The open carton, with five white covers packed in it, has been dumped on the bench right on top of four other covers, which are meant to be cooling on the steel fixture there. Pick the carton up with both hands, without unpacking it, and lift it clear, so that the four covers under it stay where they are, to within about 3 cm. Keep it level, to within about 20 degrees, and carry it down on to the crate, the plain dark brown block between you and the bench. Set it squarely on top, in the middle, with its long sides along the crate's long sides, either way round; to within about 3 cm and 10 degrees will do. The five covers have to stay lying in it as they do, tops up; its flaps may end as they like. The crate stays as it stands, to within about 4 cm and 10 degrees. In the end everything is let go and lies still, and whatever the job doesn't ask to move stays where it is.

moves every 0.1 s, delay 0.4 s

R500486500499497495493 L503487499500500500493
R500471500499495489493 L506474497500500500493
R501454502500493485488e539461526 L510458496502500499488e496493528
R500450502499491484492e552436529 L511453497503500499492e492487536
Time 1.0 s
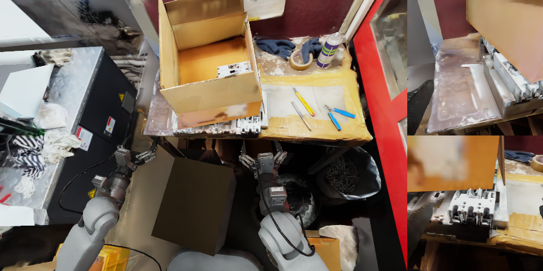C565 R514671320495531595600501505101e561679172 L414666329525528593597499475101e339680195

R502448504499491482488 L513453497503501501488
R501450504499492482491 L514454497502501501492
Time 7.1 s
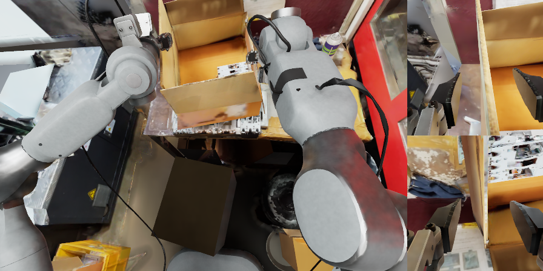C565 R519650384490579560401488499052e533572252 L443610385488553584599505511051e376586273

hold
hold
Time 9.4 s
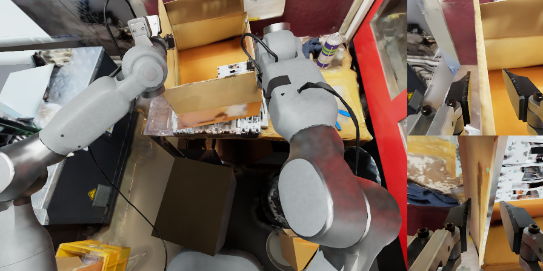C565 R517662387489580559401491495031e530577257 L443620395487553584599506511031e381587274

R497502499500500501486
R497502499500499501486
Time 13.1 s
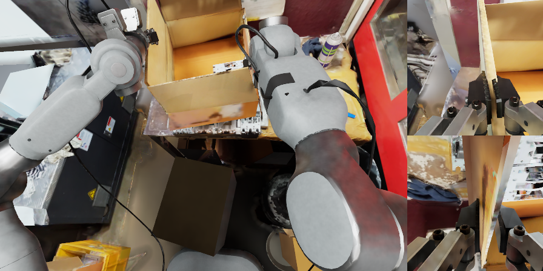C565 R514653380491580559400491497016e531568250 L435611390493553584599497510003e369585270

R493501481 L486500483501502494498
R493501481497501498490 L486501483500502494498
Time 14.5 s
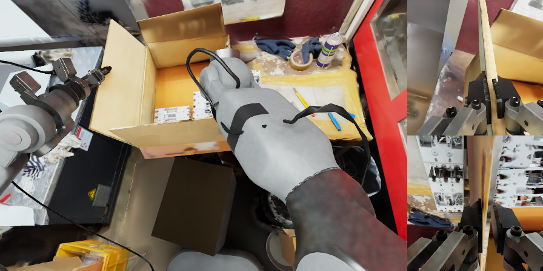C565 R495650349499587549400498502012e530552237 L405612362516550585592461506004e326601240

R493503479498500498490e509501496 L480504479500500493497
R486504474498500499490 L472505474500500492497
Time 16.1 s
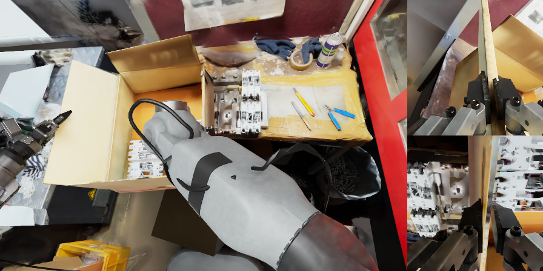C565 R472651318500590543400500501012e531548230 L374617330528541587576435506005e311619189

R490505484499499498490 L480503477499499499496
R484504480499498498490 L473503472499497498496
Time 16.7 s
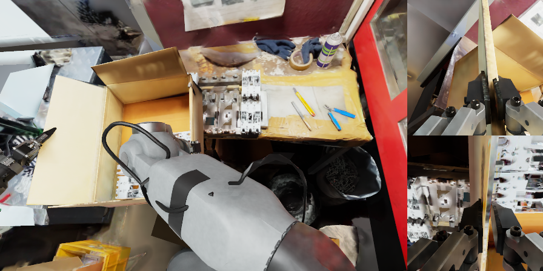C565 R461651308500591542400501498012e529547231 L362618316527541587573433508005e314622170

R494505490 L486501482e511494472
R495506491499498498490e504509510 L486504481499498500496
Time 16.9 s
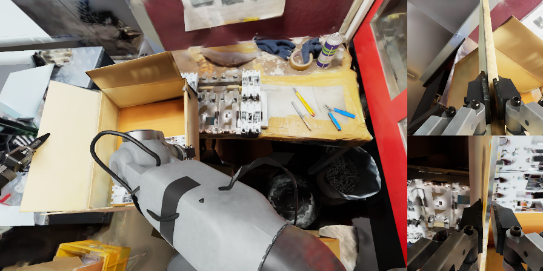C565 R458651305500591542400501496012e528547231 L359618313526540588573432509005e316624164

R493507489499497498490e504511513 L484507474499497500496
R487510485498496499490 L478508468499495500496
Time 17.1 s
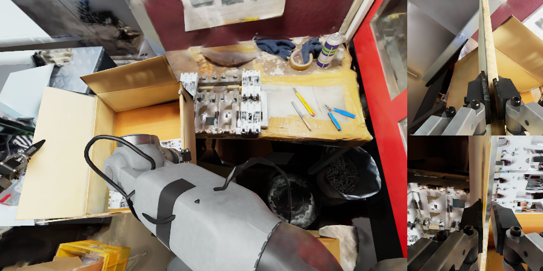C565 R454651302499591541400501494012e528548232 L355619307524540588573432511005e318625158

R495507492499498498490 L487504480500497499496e518491470
R496509493499497498490 L488506481500497499496e521485468
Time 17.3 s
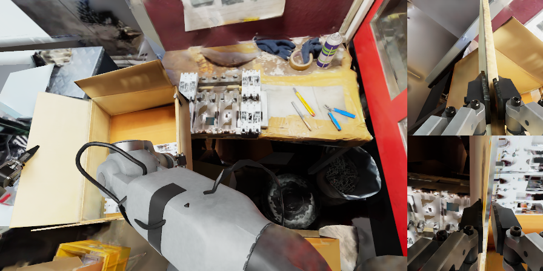C565 R452652299498592540400502492012e526548233 L353619304523540589573432511005e321624152

R494511491499496498490e502512514 L485510474499495499496
R490513488498495498490e501515518 L481513467499494500496
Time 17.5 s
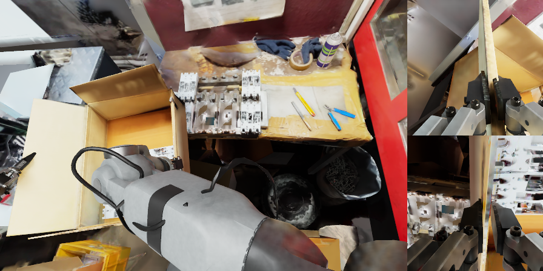C565 R448653297497592539401501490012e526550235 L349620298521540589573433514005e325625146

R496510493498497498490 L489508480500497500496e524487473
R498513495498498498490 L490513482499497499496e525482474
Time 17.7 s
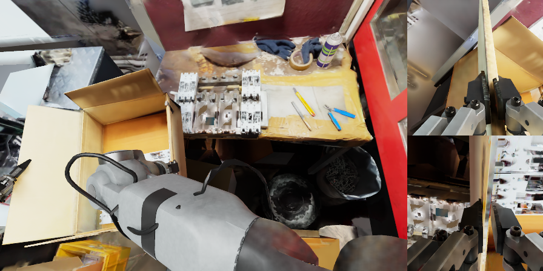C565 R446654295496592539401501488012e525550236 L347620294519539590572432514005e330624139

R495519493498497498490 L487520477498496499496
R492524490498496498490e495519521 L483525471499495499496
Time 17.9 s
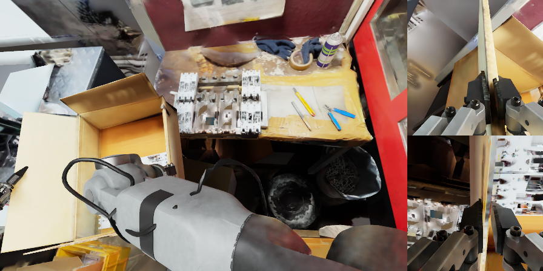C565 R443655292495592538401501484012e525552238 L344622288516540590572432517005e335623133

R499516494499498497490e501519518 L491516482499497498496e526484480
R500521494498499497490 L493520486499498498496e523475483
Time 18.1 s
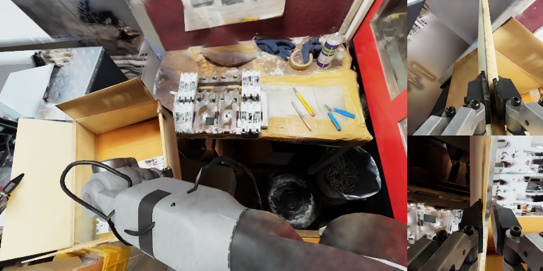C565 R441657290494593536402501482012e524553241 L342623284514539591571432518005e341622127

R498528494497499498490 L491530484499498499496
R497535491496498498490e494525522 L489537480498497498496
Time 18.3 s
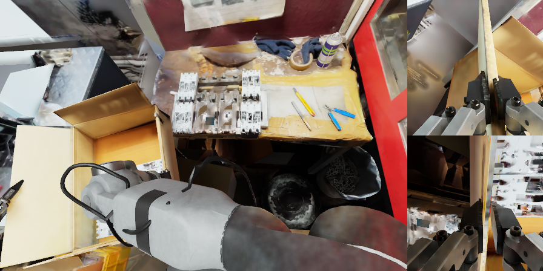C565 R438660288493593535402501479012e522555243 L339627279511540591571433520005e346621123

R503523496498499497490e501524518 L496523488499498497496e517481490
R504525495498500497490 L497523491e513471492
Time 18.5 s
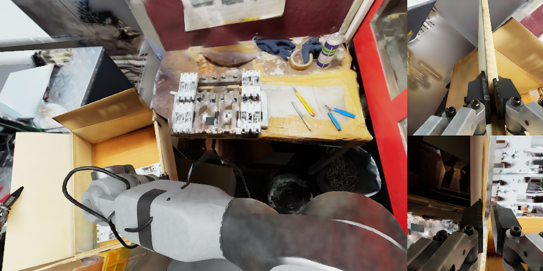C565 R436663286494594534402501478012e522558246 L337629276510539592571433521005e352620119

R502532494498500498490 L495533488498499500496
R501541491497499498490e495532521 L495542485497499499496
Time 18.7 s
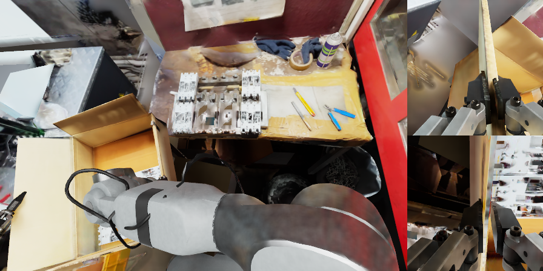C565 R434668285493595532403501476012e520561249 L335635273508540592571433523005e356618116

R505527495498500497490e501529517 L498525491e506481498
R506527494497501497490 L500523494500499498497e502474500
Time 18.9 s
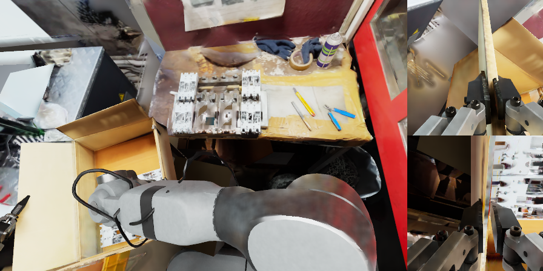C565 R433673283494595531403501476012e519566253 L335638271508538592571433522005e359616115

R504533494498500498490 L499533492498499501496
R506541492497500498490e498535517 L501541491497499501497
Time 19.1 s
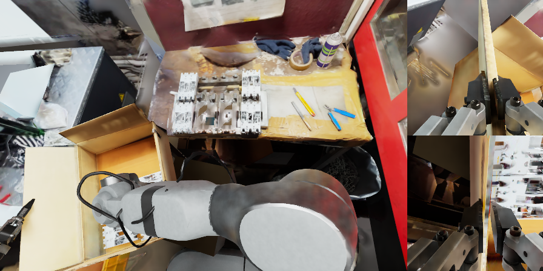C565 R432679282493595529403501475011e517569256 L334645269507540591572434524005e361613114

R508528495498500497490e504531513 L501524494e499494501
R507527495498501498490 L502522496499500500497e497493502
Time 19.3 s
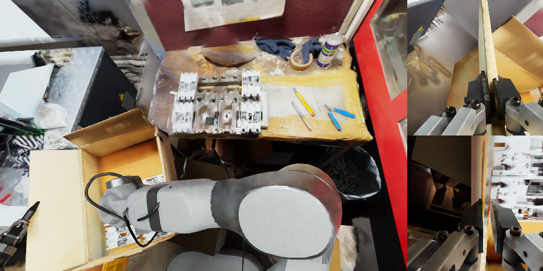C565 R431683281494596528403501475011e517575259 L333649268507539592572434523005e362612113

R505533495 L502529496498501503497
R507541492498501497490 L504537494497500502497
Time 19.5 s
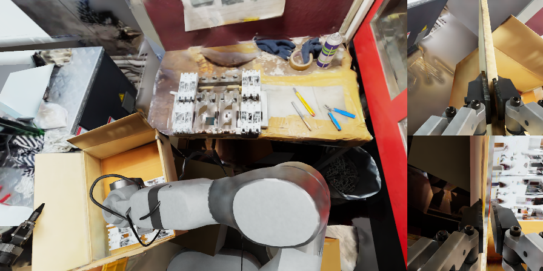C565 R431690279494596527403501475011e516579261 L333656266506541591573436524004e363609113

R509528494498501497490e502533509 L504524496
R509527494499501498490e506537509 L506522497499500501497
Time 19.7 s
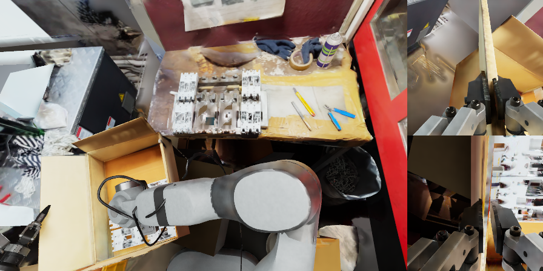C565 R431695278495597525403501475011e515584264 L334660266505541591574437524004e362609113

R507532492499502499490 L506526498499501504497
R509535490498501497490 L508529497498501503497
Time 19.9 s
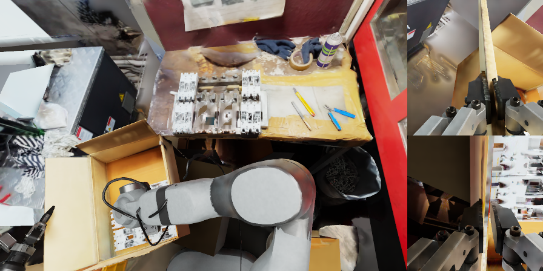C565 R430701277495597525403501476011e514588265 L334666265504543590576440525004e361609114

R509527492499501497490 L507522497498501501497e494499503
R509522494e505529503 L506517498499500501497e494497503
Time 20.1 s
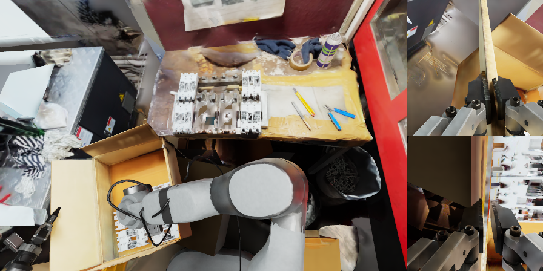C565 R430706276495597524403501476011e514594267 L334670265504543590577442525004e361610114

R509520494e508531503 L506516498499500502497
R509519492498501498490 L506516498498501501497
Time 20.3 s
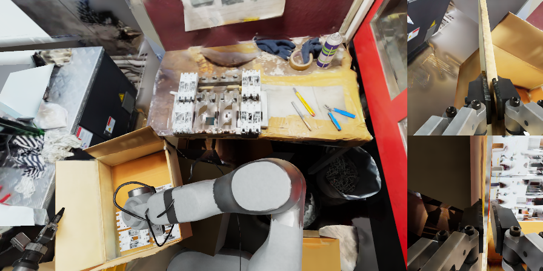C565 R431711275495597524402501478011e514599268 L335675264503544590580445524004e360612114

R508514495 L505511499498500501497
R508512497 L504509499
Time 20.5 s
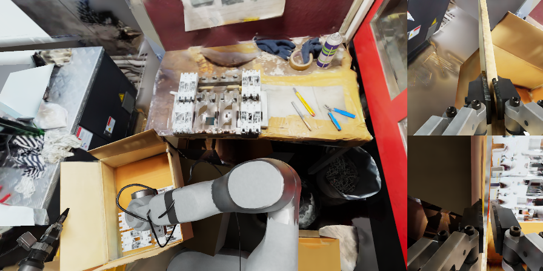C565 R431715274496597524402501479011e513603269 L336678264503545589581447524004e359612115

R508512497e504517500 L504508498499500500497
R508512496e505519500 L504508498
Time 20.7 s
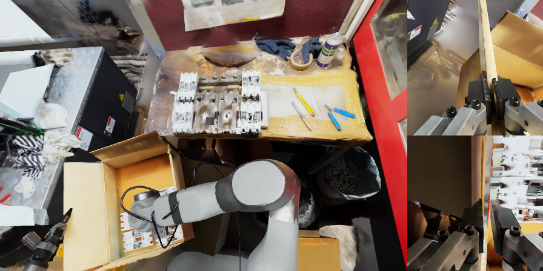C565 R431718273496597524402501479011e514608270 L337681264502546589583449524004e357612116

R508512495499501498491 L504509499499500500497
R508510496 L504508499
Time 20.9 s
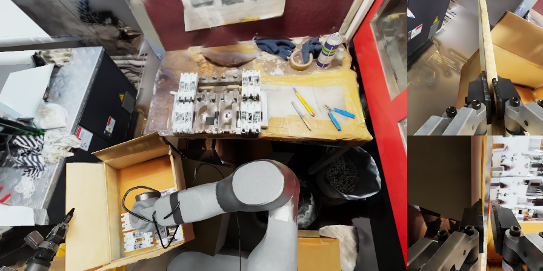C565 R431720272496597523402501479011e514610270 L338683264502547588583451524004e357612116

R507508498 L503505499
R507506498 L502503498
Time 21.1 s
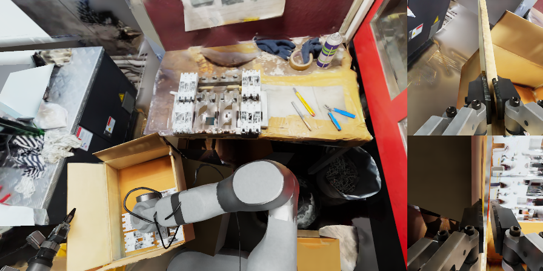C565 R432722272497597523402502479011e514612270 L338684264502547588584451524004e356612116

R507505498 L502503498
R507504498 L502503498
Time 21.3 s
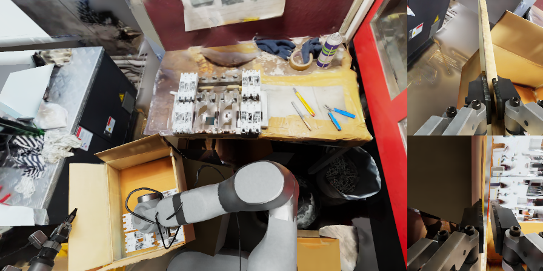C565 R432723272497597523402502480011e515614270 L339685264502547588584452524004e356613116

R507504498 L501502499
R506504498
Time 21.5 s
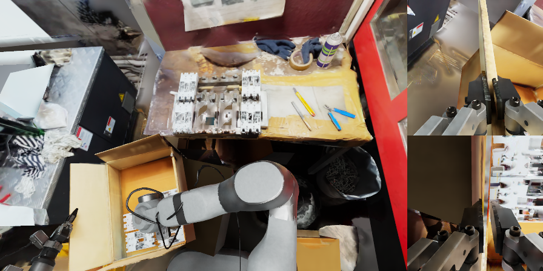C565 R432724272497597523402502481011e515614270 L339686264502547588584452524004e356613116

R505503498
R504502499
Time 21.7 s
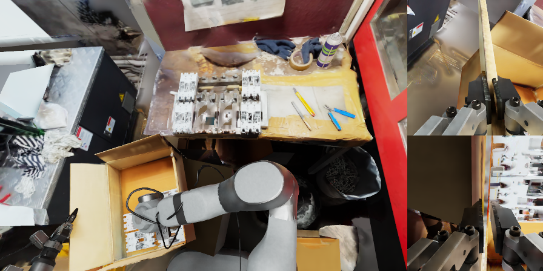C565 R432724272497597523402502481011e515615270 L339686264502547588584452524004e356613116

R503502499
R502501500
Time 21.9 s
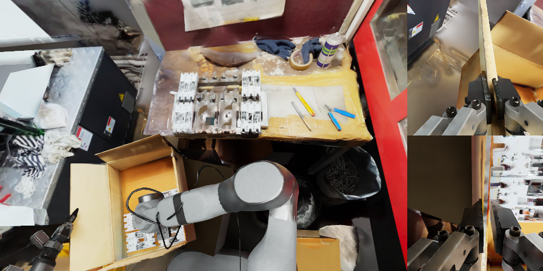C565 R432724272498597523402502481011e515615270 L339686264502547588584452524004e356613116

R502501500
hold
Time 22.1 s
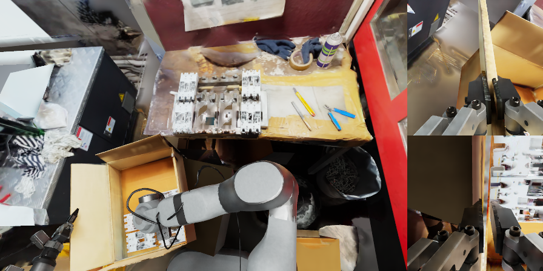C565 R433724271498597523402502480011e515615270 L339686264502547588584451525004e356613116

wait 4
R503508497500501500491 L504508501500502503497
R504516494500502500491 L507517502500503505497
R509523489500505500491 L515525505499504506498
R512525486500506501491e509525497 L519528507499506506498
R509517489500504501491e510522497 L514519506499504503498
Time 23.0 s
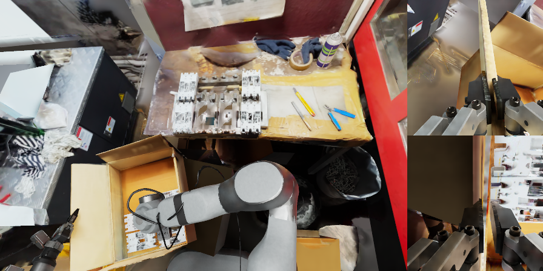C565 R433725271498597523402503480011e515616270 L340687264502547588584452524004e355613117

R513511488499506500491 L517515509499505502498
R517509487500508500491 L523514515500507503498
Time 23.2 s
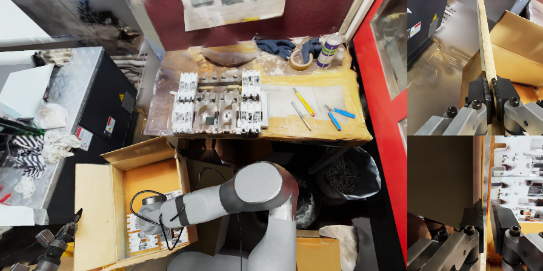C565 R435729270499597523402503483011e515618270 L342690265502548588587456522003e353615118

R518509487500507500491 L524512515500508502498
R519507488499507501491 L525509515500508501498e477507521
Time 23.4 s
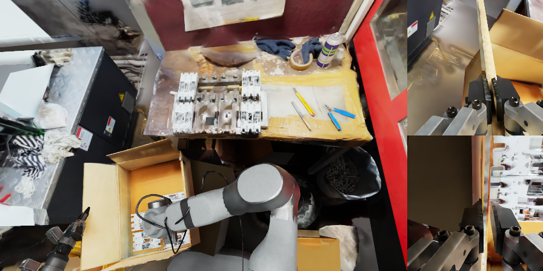C565 R438734268500597523401503486011e517622269 L346695267504549587589459518003e350617120

R521506488499508501491 L527508518500508501498e475508525
R519505490500508501491 L526506516500507501498
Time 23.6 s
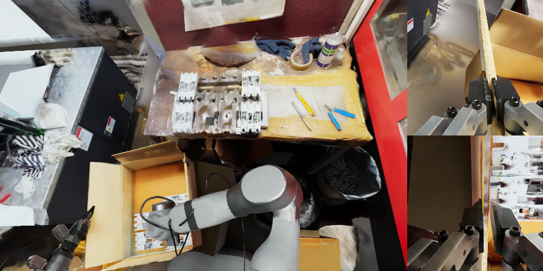C565 R441735266501597523400503491011e519625269 L349698269507550587591461515003e347619122

R518504490500508500491 L526504516500508500498
R520503489500508500491 L528504519500509500498
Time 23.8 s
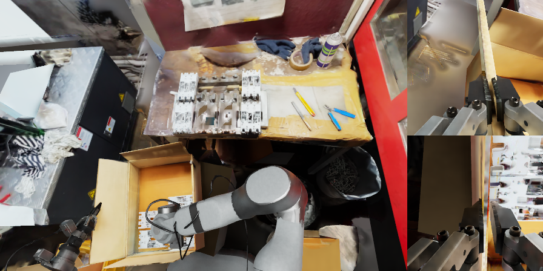C565 R445737264503597523400503497011e522626268 L354700272511550586592462510003e342621126

R518502490500507501491 L526502517501508500498
R518501491500507501491 L527502517501507500498
